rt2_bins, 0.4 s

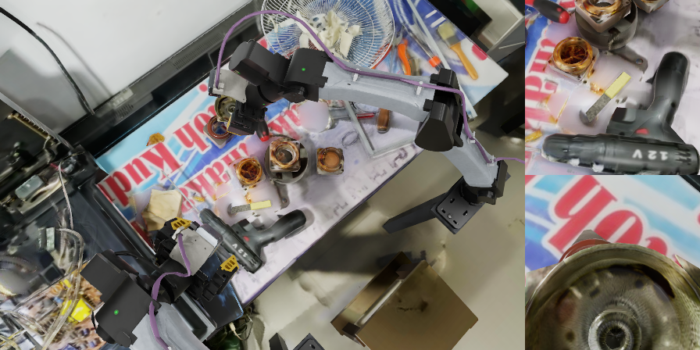R 513 -2 130, 45 37 -82, 65 -76 1, 78. L 312 234 215, 12 -77 -63, -99 -15 0, 92. Camera 198 212 958, 18 -18 -97, -68 -73 1

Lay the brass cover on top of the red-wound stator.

0 138 139 118 128 128 131 54 127 133 130 123 128 124 0
